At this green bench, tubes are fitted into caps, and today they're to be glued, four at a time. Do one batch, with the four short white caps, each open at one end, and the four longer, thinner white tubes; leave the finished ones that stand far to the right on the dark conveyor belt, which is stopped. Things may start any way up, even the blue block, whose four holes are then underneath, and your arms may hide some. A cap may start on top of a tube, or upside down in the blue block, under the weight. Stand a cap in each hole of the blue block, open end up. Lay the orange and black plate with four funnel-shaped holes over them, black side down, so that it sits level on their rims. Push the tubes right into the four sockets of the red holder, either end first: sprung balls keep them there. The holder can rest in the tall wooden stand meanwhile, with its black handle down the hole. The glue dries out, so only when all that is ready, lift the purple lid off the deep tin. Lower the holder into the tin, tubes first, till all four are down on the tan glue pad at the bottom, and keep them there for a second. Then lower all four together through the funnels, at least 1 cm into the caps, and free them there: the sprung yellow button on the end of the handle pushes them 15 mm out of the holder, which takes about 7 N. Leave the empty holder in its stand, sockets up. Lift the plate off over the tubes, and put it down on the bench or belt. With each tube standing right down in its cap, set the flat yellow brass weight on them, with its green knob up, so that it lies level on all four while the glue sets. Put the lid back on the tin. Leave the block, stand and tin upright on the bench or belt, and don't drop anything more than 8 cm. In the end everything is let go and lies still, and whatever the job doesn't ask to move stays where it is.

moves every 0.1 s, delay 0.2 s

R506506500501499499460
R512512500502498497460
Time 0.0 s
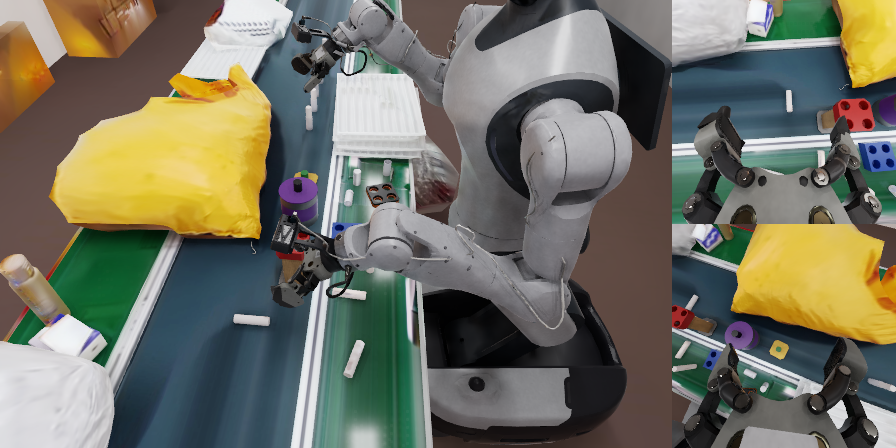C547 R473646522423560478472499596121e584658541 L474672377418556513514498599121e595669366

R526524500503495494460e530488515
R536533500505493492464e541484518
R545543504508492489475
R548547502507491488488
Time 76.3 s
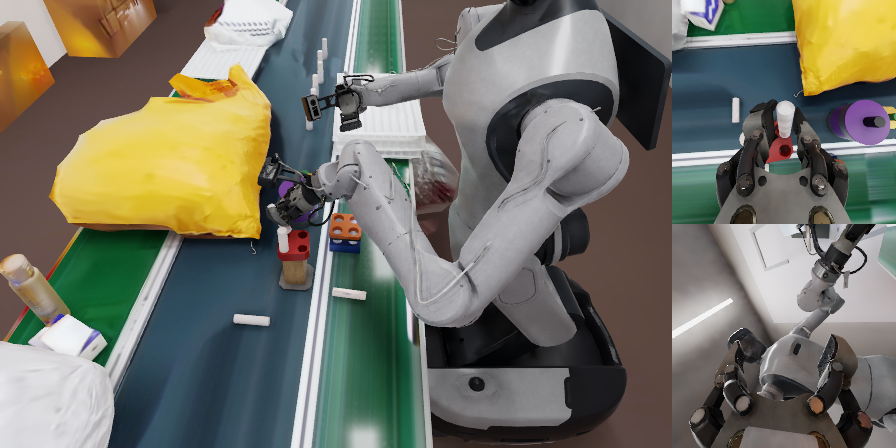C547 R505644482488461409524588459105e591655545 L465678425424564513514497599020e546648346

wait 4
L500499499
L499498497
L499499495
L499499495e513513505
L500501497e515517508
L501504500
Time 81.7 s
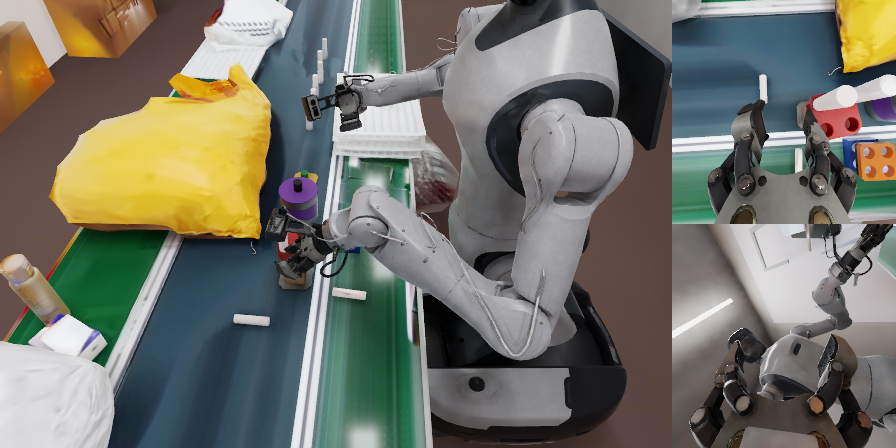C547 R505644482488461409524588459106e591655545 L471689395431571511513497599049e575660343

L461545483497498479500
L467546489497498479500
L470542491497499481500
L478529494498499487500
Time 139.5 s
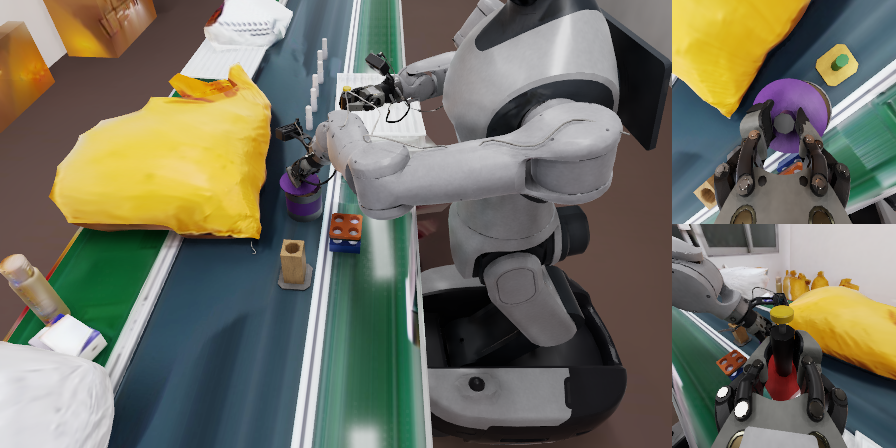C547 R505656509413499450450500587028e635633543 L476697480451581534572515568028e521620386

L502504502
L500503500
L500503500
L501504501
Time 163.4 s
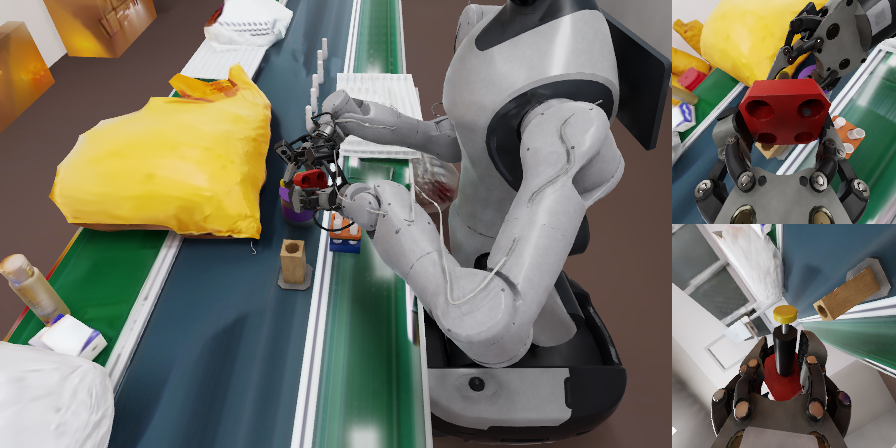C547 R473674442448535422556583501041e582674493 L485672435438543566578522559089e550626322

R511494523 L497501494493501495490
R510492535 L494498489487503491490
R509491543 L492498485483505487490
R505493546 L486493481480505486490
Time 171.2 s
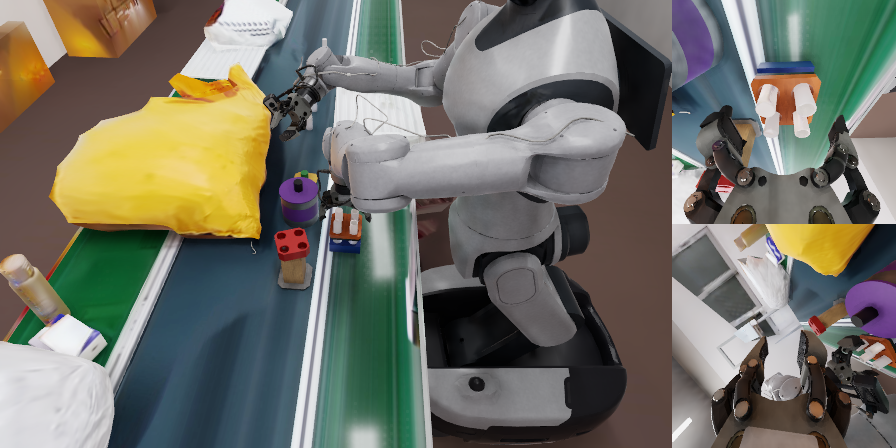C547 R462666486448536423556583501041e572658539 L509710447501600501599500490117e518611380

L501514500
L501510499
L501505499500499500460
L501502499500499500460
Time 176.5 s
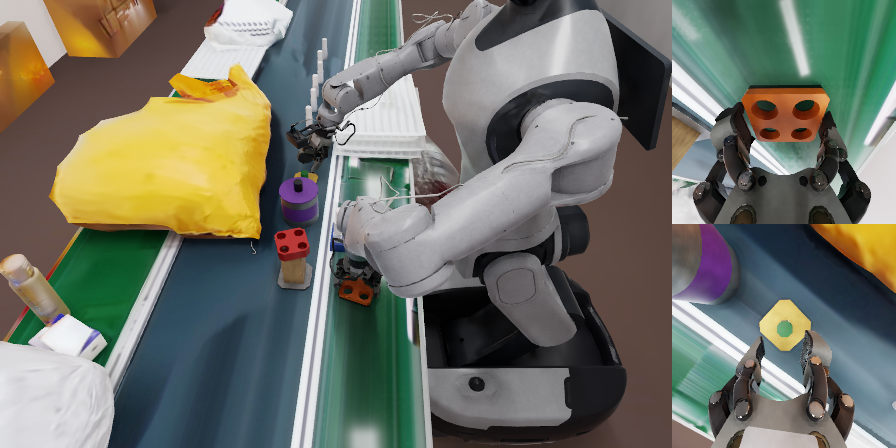C547 R477716515458587473444499583051e574637558 L516729405500600501593500464093e527619346

R498504499 L500500499500500500515
R496509499 L500500499500500501515
R492515496 L500496500500500500513
R489519494 L501492500
R491516493 L500484499
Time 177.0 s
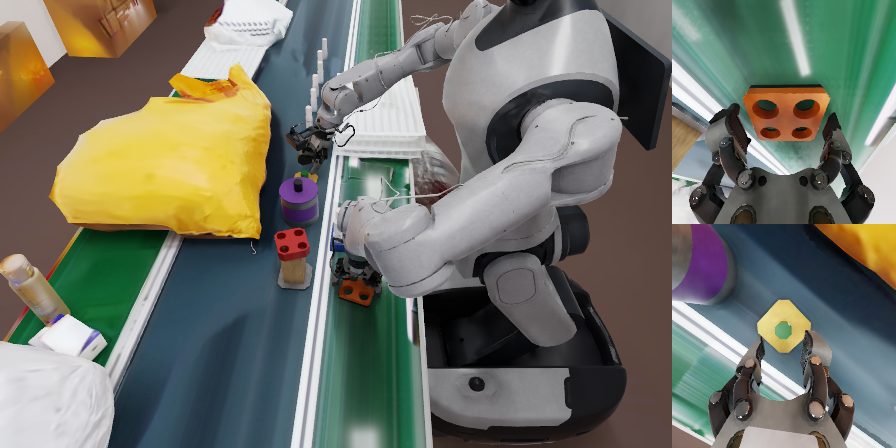C547 R476719515459587473444499583051e574638557 L516729405500600501593500463104e527618346

R494511494 L499478499
R496505497500500500460 L498481500
R498501498500500500460 L498486500
R499499499500500500461 L499492499
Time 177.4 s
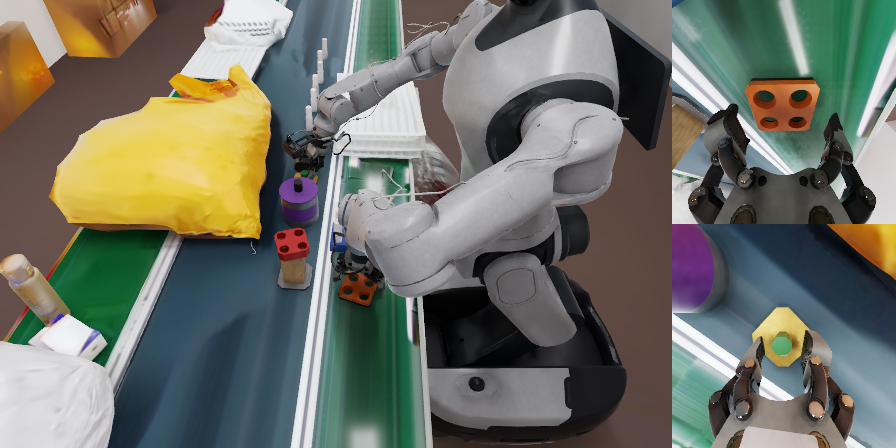C547 R474725514459587473444499583046e571643553 L517724405500600500593500463106e526616344

R499499500500500500475 L498496499
R499500500500500500475 L499499499
R499500500500500500475
hold
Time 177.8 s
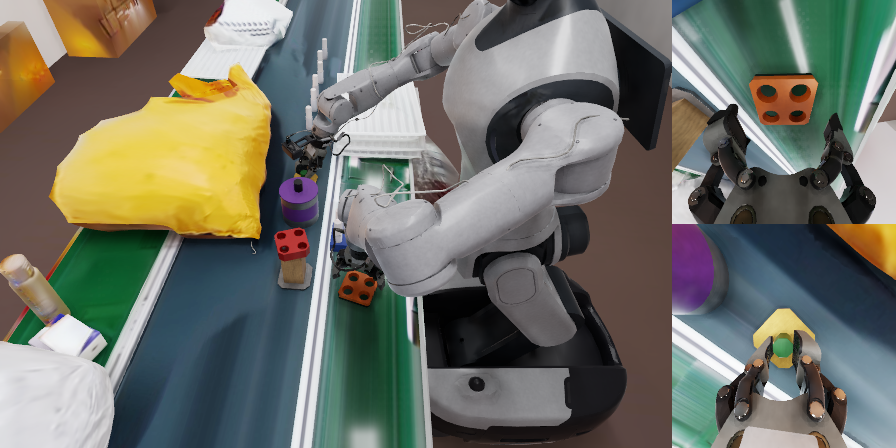C547 R473725513459587473444499583026e571643553 L516721405500600501593500463106e526614343

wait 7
R500495499
R501490499
R502475495
R502461493
R503446487500498502490
R505439483500497501490
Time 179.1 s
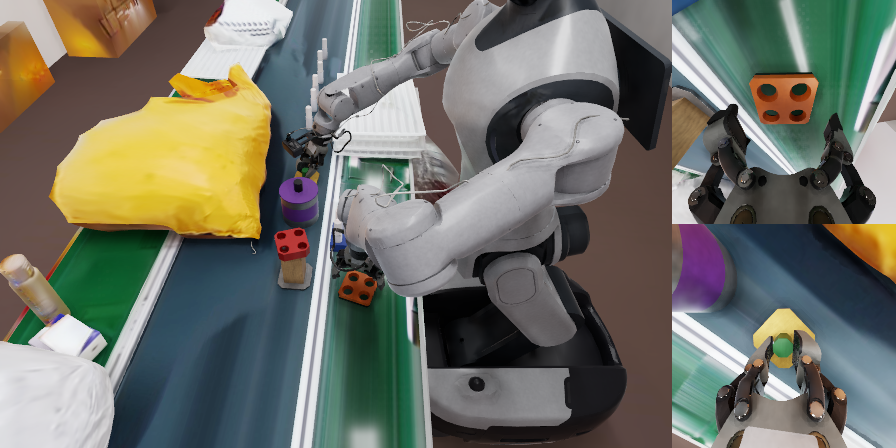C547 R475720512460588473444500583026e571641555 L516721405500600501593500463106e526614343

R508438474500497502490
R511442468500498502490
R518455457499497502490
R521465451499497502490
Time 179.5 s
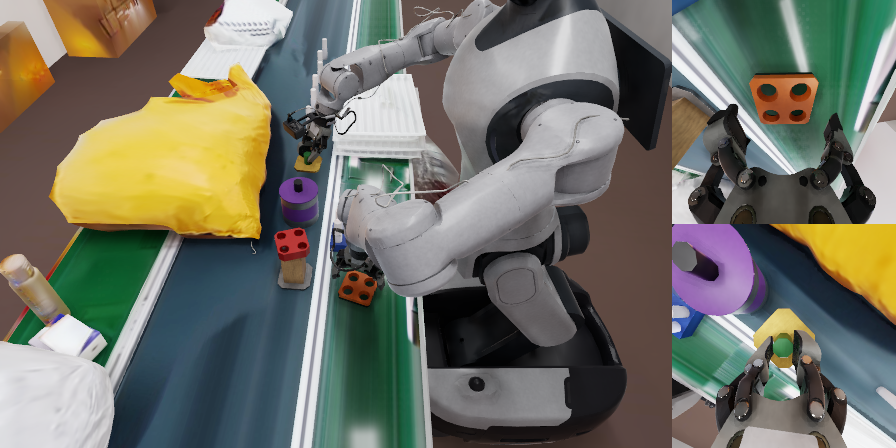C547 R479698504461588473442500582026e572634559 L516721405500600501593500463106e526614343

R526480444499497501490
R528490439499496501490
R531502436499496500490
R530508436499496500490
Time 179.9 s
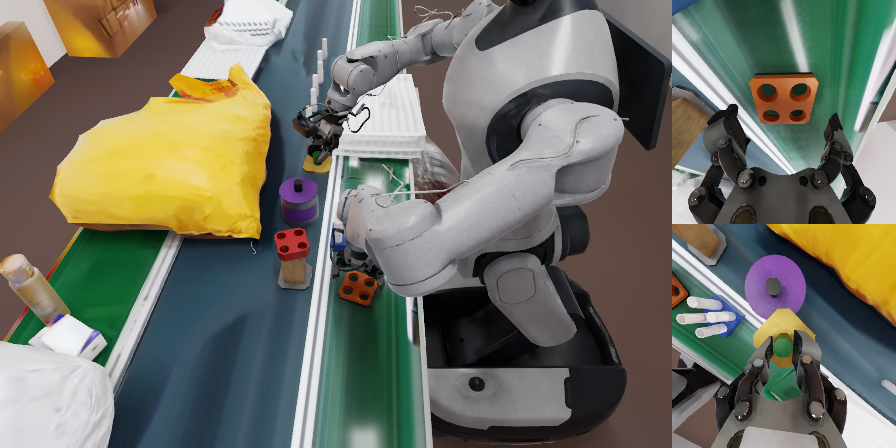C547 R488688485461588473441499581026e570636557 L516721405500600501593500463106e526614343

R527513443498496500490
R523515450498497500490
R516513468
R511510479
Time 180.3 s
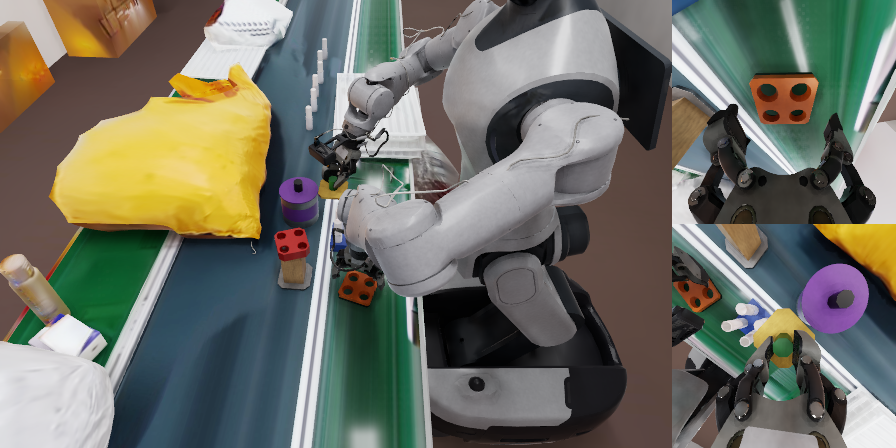C547 R498692463462588472438498578026e565646548 L516721405500600501593500463106e526614343

R503505492
R501501497
hold
hold
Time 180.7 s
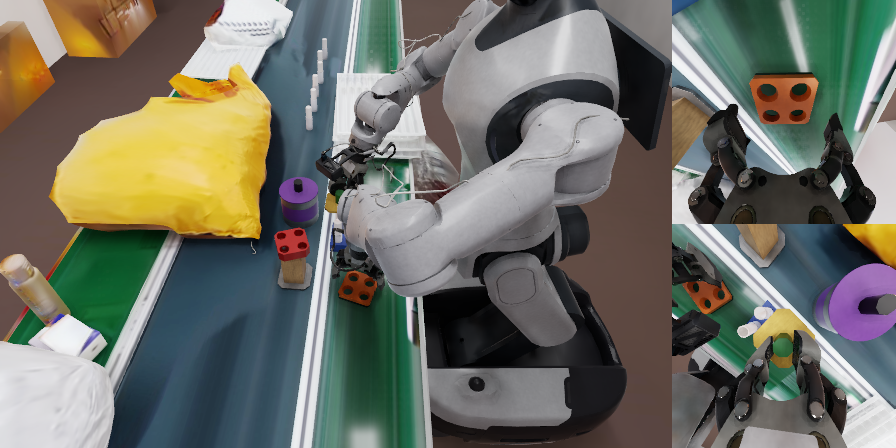C547 R502696457463588471437499578026e564650544 L516721405500600501593500463106e526614343

R500498499
R500498499
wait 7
R502501495
R504502491
R510505483
R512507478
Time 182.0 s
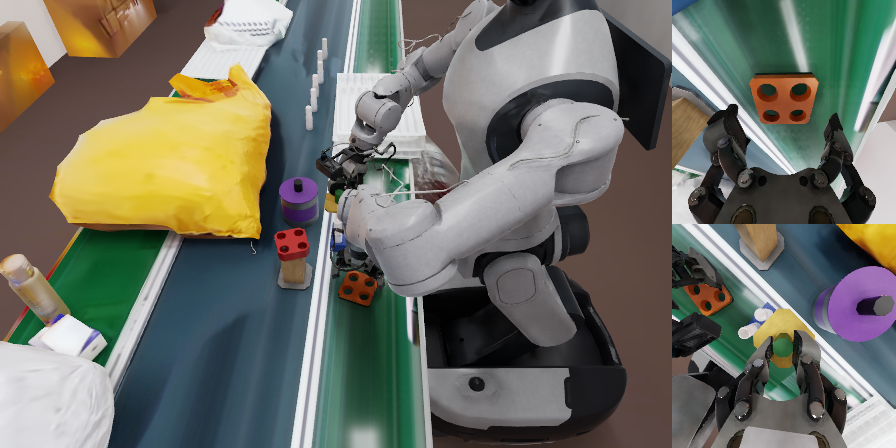C547 R502695456461587471438499578026e563651543 L516721405500600501593500463106e526614343

R511507480499499499490
R508506485e493501495
R504505493e494497500
R502504498
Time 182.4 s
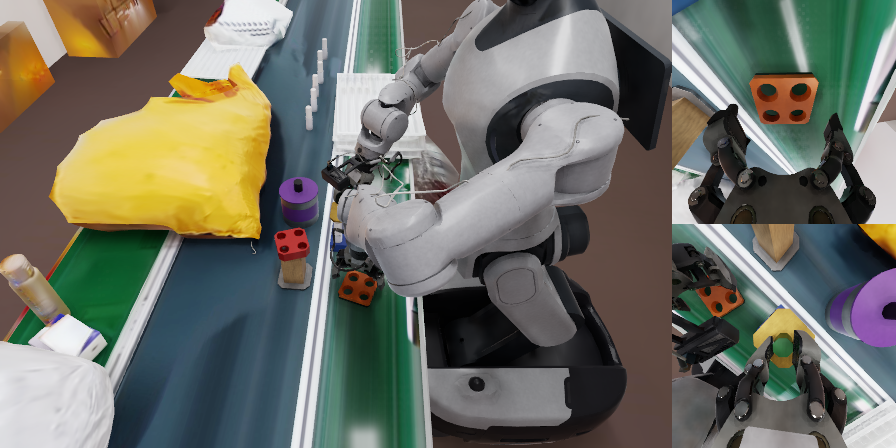C547 R505698449462587470438500578026e562653539 L516721405500600501593500463106e526614343

R500503500
R500504500
R501504500
R501504500
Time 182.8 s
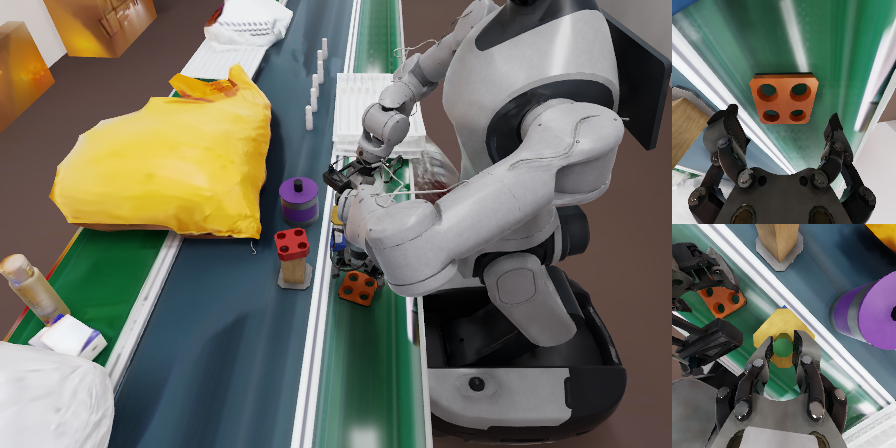C547 R506699447462587470437500578026e561653539 L516721405500600501593500463106e526614343

R501503500
R501502500e497496503
R502502500e497496503
R501502501
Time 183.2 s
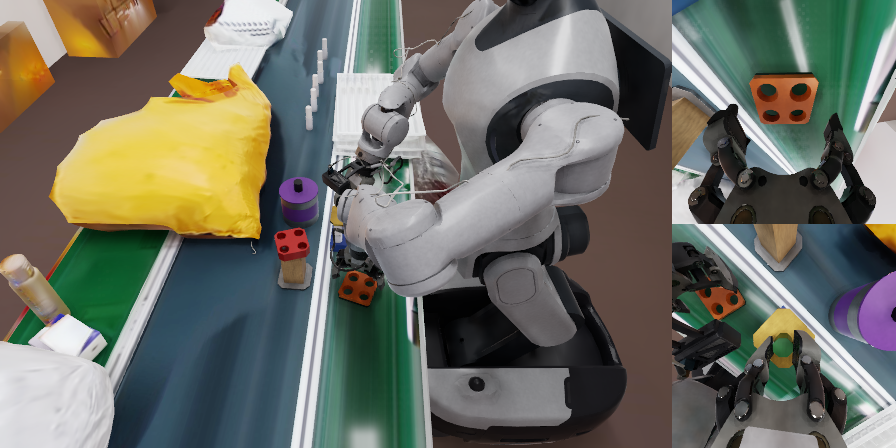C547 R505699447462587470438500578026e561653539 L516721405500600501593500463106e526614343

R502502500
R502502500
R502502500
R502502500
R502502500
R501501500
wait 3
R501501501500500500516 L504488494
R501501501500500500516 L507477488
R502497502500500500513 L508472485
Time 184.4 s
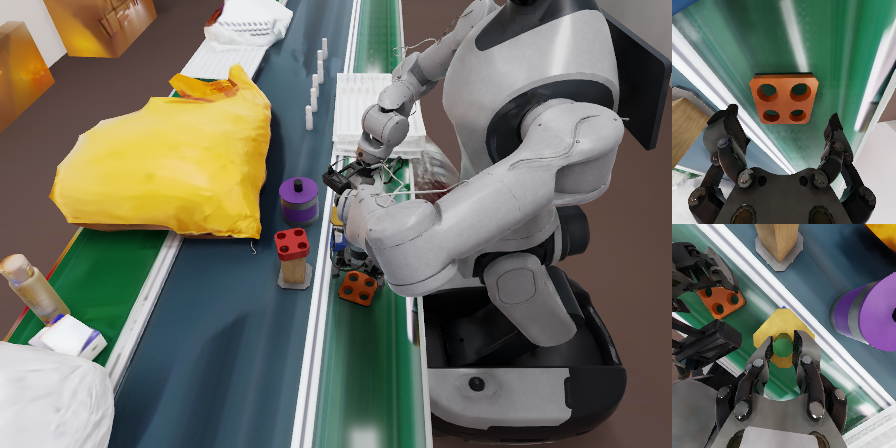C547 R505699447462587470437500578026e560652540 L517720404500600500593500463106e527613342

R504493503 L508472485
R507482508 L505483491
R509473512 L501494497
R509465516
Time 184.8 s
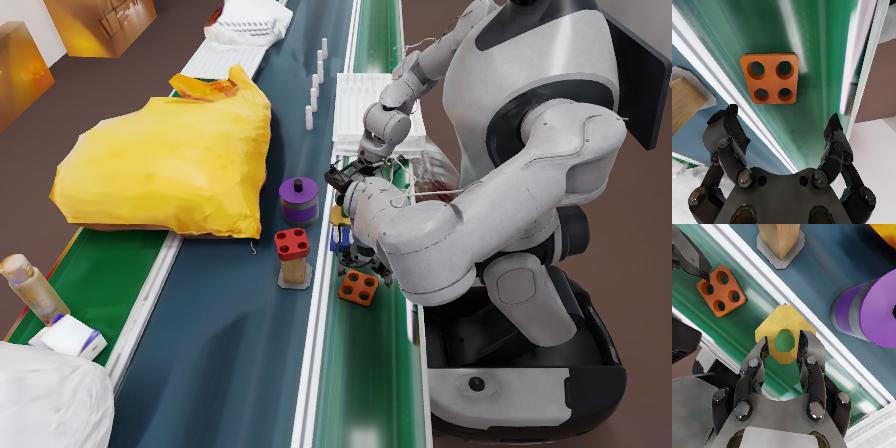C547 R507698448463588470437500578040e560651541 L520710399500600501593500464106e530607335

R510463519e499474522
R507469516e498475520
R503477514
R502489507
